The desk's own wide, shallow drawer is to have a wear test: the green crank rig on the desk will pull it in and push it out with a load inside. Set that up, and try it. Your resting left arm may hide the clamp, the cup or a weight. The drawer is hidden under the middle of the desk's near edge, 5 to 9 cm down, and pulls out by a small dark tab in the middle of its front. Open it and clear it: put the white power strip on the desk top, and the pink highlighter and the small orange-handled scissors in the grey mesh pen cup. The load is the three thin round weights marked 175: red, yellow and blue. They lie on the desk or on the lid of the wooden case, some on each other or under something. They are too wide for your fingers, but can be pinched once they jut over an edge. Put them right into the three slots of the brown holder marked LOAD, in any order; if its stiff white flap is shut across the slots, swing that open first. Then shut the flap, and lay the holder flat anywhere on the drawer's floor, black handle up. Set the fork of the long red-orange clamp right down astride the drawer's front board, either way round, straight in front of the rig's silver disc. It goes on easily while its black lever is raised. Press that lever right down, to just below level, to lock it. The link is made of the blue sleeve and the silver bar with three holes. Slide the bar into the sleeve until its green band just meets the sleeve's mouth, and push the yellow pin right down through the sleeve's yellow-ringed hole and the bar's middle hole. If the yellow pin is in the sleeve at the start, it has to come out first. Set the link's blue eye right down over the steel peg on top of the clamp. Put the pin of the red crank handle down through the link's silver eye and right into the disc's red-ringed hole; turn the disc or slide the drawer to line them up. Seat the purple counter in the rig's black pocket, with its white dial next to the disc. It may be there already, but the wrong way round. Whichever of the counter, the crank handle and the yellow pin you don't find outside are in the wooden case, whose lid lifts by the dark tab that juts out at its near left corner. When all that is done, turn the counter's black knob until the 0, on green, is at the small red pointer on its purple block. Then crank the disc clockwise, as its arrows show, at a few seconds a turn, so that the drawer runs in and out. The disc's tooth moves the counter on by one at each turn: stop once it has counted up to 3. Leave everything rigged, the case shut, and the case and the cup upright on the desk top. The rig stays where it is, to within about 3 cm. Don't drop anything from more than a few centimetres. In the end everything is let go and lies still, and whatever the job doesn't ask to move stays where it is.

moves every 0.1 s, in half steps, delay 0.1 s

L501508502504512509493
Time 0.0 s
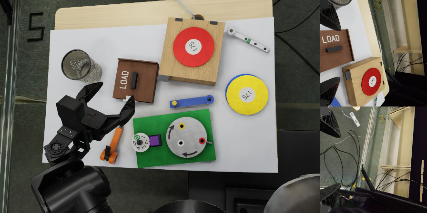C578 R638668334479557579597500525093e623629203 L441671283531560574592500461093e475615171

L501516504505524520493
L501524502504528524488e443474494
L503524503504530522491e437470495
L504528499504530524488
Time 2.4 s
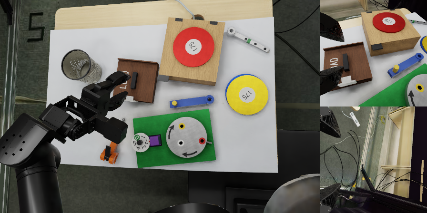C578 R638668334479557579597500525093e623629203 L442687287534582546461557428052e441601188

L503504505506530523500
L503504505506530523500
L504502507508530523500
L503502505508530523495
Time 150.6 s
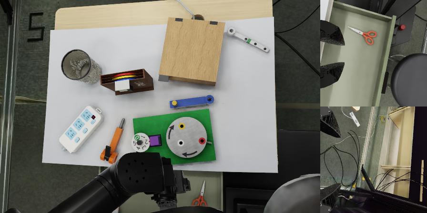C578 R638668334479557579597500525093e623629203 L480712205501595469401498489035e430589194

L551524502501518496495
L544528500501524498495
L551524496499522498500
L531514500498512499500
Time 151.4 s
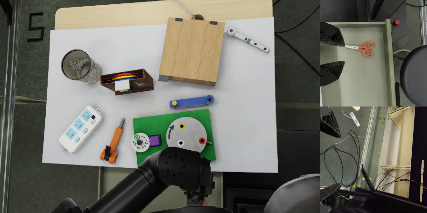C578 R638668334479557579597500525093e623629203 L494719205496595470401500512031e442606195

L515508498498506499500
L511508499500506500500
L511508497
L511506497500504500500
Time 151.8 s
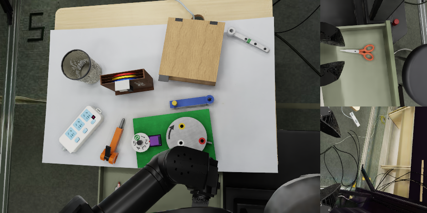C578 R638668334479557579597500525093e623629203 L496721205495595470401500516031e444609196

L511506497500506500500
L511506497498506499500
L507504498
hold
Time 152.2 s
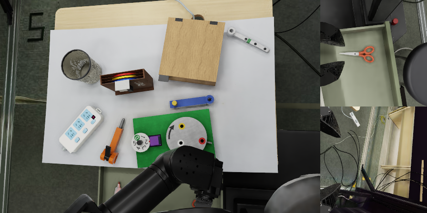C578 R638668334479557579597500525093e623629203 L498721205494595470402500520031e446610196

hold
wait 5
L497524495
L494542490
L494542486
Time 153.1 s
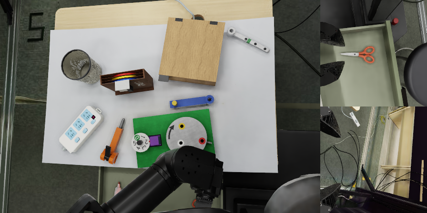C578 R638668334479557579597500525093e623629203 L497726204494595470402500520031e447612196

L498524493
L499520496
L501522498
L499522496
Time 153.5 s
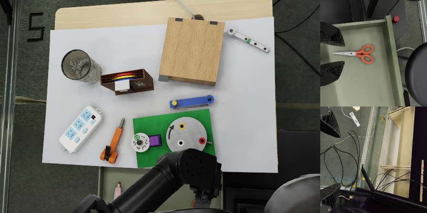C578 R638668334479557579597500525093e623629203 L497731202494595470402500520031e449613196

L500514500
L500510500
L500512500
L501512498
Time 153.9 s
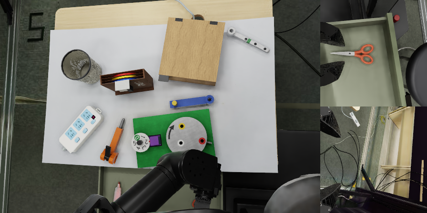C578 R638668334479557579597500525093e623629203 L497734202494595470402500520031e451614197

L500512500
L500512500
L500512500
L500508500
